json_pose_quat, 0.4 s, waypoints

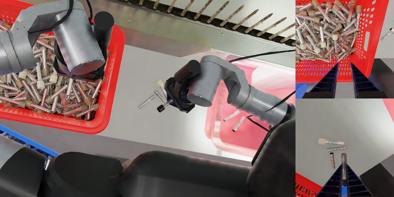R 266 -33 99, -1 -1 -100, -68 -73 1, 12. L 252 276 237, 0 0 -100, 0 -100 0, 33. Camera 98 208 966, 18 -18 -97, 16 -96 21
{"right": {"position": [0.266, -0.033, 0.099], "rotation": [0.005, 0.931, -0.366, -0.002], "gripper": 0.012}, "left": {"position": [0.252, 0.276, 0.237], "rotation": [0.001, -1.000, 0.000, 0.002], "gripper": 0.033}}

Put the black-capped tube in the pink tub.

{"right": {"position": [0.267, -0.040, 0.113], "rotation": [-0.001, 0.943, -0.333, 0.000], "gripper": 0.000}, "left": {"position": [0.253, 0.276, 0.237], "rotation": [0.001, -1.000, 0.000, -0.001]}}
